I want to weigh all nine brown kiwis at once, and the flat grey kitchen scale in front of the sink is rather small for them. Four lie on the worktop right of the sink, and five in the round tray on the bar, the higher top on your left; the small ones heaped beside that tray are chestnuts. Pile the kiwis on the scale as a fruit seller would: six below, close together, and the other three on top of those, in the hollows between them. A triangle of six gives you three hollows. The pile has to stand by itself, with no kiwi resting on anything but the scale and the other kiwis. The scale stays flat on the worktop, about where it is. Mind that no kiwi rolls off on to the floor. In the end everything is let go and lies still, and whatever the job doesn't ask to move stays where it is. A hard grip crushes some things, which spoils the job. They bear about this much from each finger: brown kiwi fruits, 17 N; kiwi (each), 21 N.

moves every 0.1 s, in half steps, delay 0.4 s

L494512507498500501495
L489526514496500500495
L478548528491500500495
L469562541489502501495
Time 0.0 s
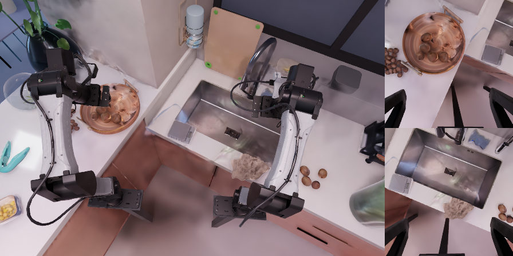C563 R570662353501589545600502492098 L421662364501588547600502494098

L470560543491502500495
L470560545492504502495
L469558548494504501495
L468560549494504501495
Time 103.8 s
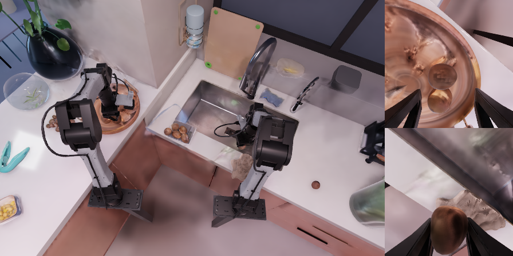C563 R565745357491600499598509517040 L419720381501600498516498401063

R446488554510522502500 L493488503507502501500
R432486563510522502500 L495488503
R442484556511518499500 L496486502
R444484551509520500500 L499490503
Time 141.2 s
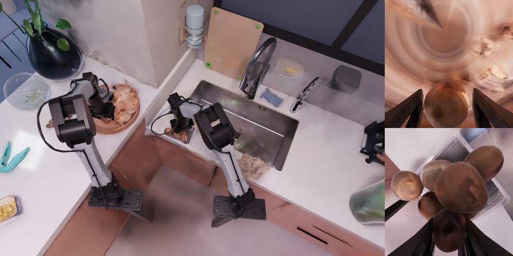C563 R491756380489599506590508543035 L405733384500600502599500488059

R497486504 L501500497500500500495
R497488504 L501500497500500500495
R497486504 L501500497500500500495
R497488504 L501500497500500500495
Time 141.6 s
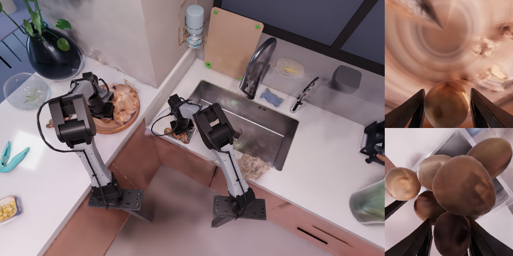C563 R492759379490599504590508543043 L405733384500600502599500488052

R497488504 L501500497500500500495
R499488503 L501500497500500500495
R497488504 L501500497500500500495
R494474507504500503500 L500486500503500501508
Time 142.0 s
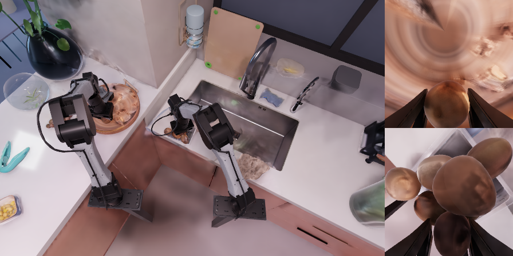C563 R492759379490599504590508543043 L405733384500600502599500488046

R493462512506500504500 L499472503505500502500
R493446512507500506500 L499456503505500502500
R494432512507500506500 L499438503505500502500
R497414508506500504500 L504412505505506502500
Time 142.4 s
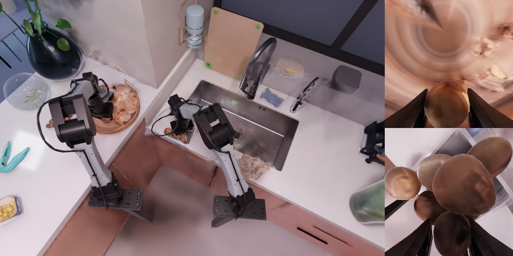C563 R492759379489599504590508543043 L405733384500600502599500488045

R504406503 L509390509508510503500
R518402496 L531394510508520503500
R529400491 L553408504505528502500
R538402486 L567428497501534502500
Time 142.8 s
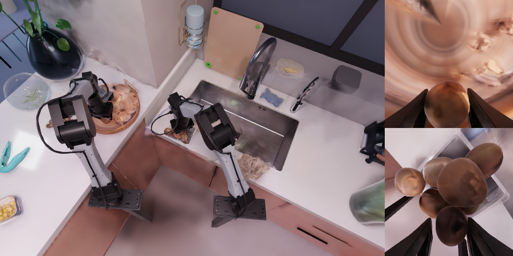C563 R492754379489599505590508543043 L405730382500600501599500488045

R556426473 L575452495498538501500
R572450466 L578464496501536502500
R582466459 L581468499503536501500
R557476475 L555470503505526502500
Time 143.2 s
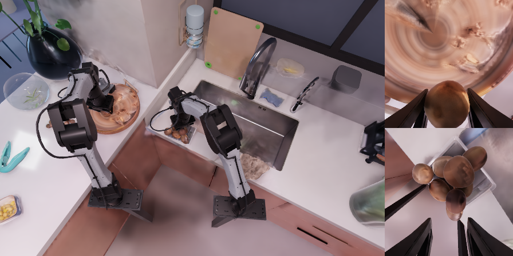C563 R493740378488599507590508543043 L411718384500600504598501480045

R551476478504494503500 L554478501504526500500
R553478477504492505500 L561482502504526500500
R566482466504492505500 L574486502504530500500
R549480486507494506500 L563486501504526500500
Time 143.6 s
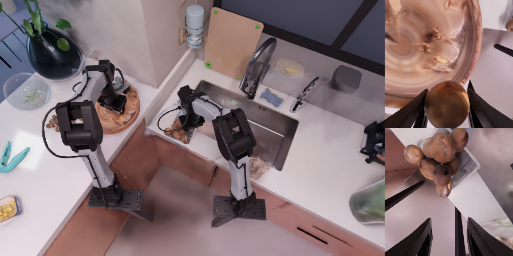C563 R504733371489599506591508541043 L425716383500600501592500462045

R547482491509494505500 L561488502504526500500
R549484488509492505500 L562490504504526500500
R565488474507492506500 L575494504504530500500
R549486486507494506500 L561494507504526500500
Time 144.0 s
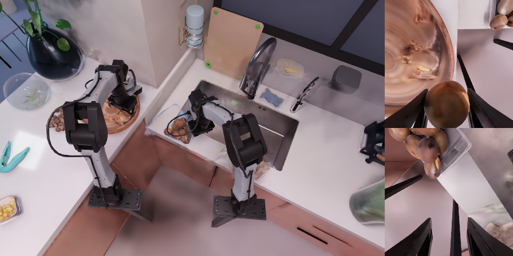C563 R515732364490599503591508541043 L436715383501600501587500450045

R549484490509494505500 L560498509504526500500
R551488487507492506500 L562504515504526500500
R566490471506492504500 L577508517503530501500
R551488482506494504500 L564508518503526501500
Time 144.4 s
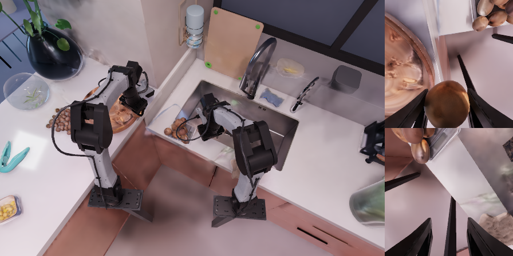C563 R525731359489599504591508541043 L447715381501600501579500439045

R549488481506492504500 L558514519504526500500
R551490478504490505500 L553520519504528500500
R565492465504490503500 L562528519504532500500
R551490478504492503500 L553522519504528500500
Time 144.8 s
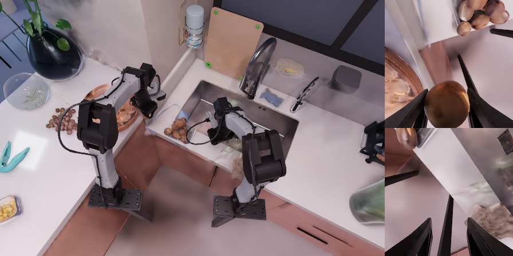C563 R535730354489599505591509540043 L458717380501600500570500429045

R548490475504490503500 L550534521506530499500
R553492471502488504500 L544546523508532498500
R562494462499490503500 L547558524506534499500
R552492469501490502500 L543576517504536500500
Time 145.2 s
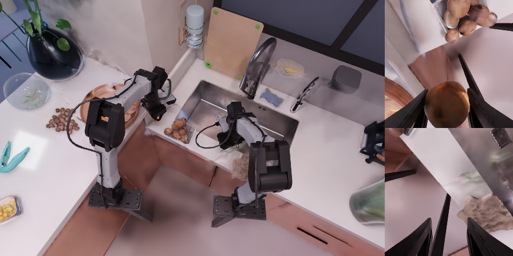C563 R544729349488599506592508539043 L467721379501600499560499420045

R530494479501488502500 L533578513503534501500
R516496486502488504500 L521570512503530501500
R511496490500490504500 L517558516504526500500
R510494493500492504500 L517546516506522499500
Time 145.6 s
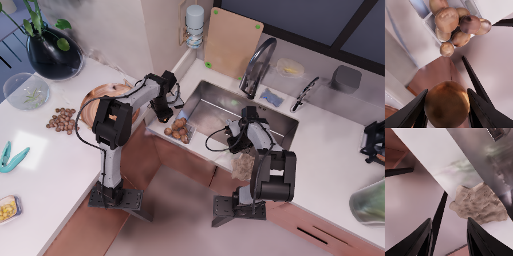C563 R554729344488599507592508539043 L474727380501600500549500413045

R505494496502494504500 L511532515504516500500
R501494497502494504500 L510528511503514501500
R497494499502494504500 L508528512503512501500
R498494501 L507530510503512501500
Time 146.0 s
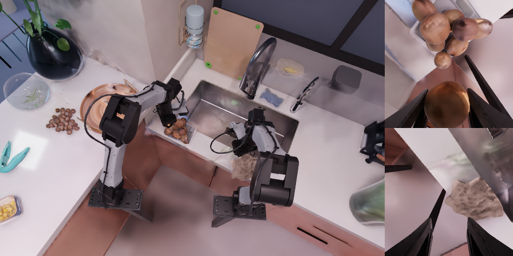C563 R558729342488599507591508541043 L477737380501600500537499407045

R498494501 L505530506501512502500
R498494501 L505530506501512502500
R499494503 L505530506501512502500
R499494503 L504528505501512502500
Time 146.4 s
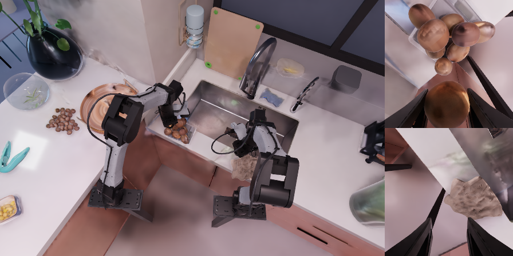C563 R558729341488599507590508543043 L479741381502600501533500406045

R500496504 L503522505499510503500
R501496506 L500516504499508503500
R501496506 L500514504501506502500
R501496506 L501510506
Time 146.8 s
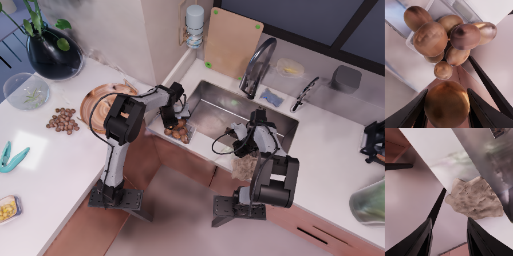C563 R558729341486599506589509544043 L480743381502600501529500404045

R501496506 L501510506
R503496505 L500508504
R502498504 L499506503
L500502504
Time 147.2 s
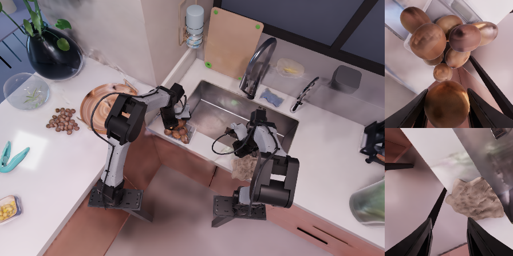C563 R558728341486599506589510544043 L480745381502600501528500404045

L500498504
L500498504
L502498504
L502498504
